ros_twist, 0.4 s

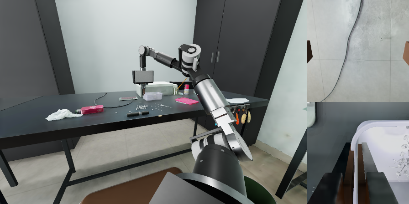R 579 -622 45, 0 0 -100, -52 -85 0, 2. L 492 470 -85, 28 4 -96, -64 -74 -21, 74. Base. Head -56 17. Camera 96 -35 208, 54 -79 -29, -83 -56 0

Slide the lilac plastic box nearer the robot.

right_twist: {linear: {x: -0.039, y: 0.031, z: 0.000}, angular: {x: 0.00, y: 0.00, z: 0.00}}
right_gripper: {position: 0.000}
left_twist: {linear: {x: 0.000, y: 0.000, z: 0.000}, angular: {x: 0.00, y: 0.00, z: 0.00}}
left_gripper: {position: 0.074}
cmd_vel: {linear: {x: 0.000, y: 0.000}, angular: {z: 0.000}}
head: {pan: 0.00, tilt: 0.00}
